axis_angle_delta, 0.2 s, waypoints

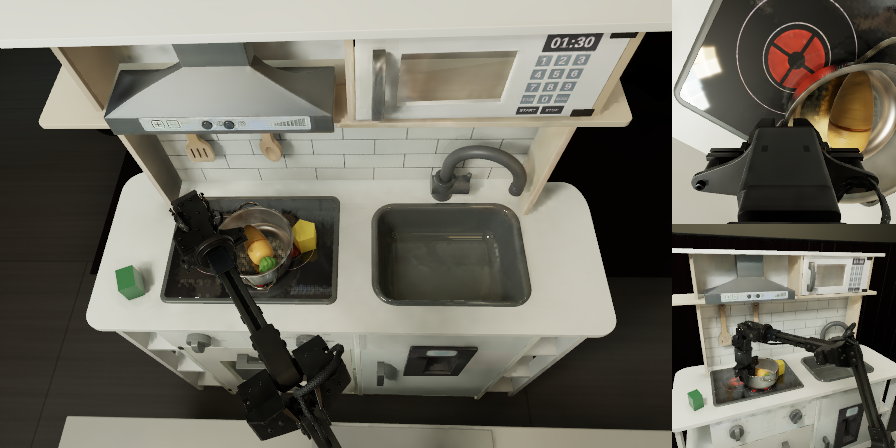R 334 207 44, 1 0 -100, 52 -85 0, 15. Camera 3 -1 724, 50 4 -87, -2 -100 -6

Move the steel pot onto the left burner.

position: 0.0 0.1 0.1; rotation: 0.01 -0.78 -0.63 0.2; gripper: 0.0
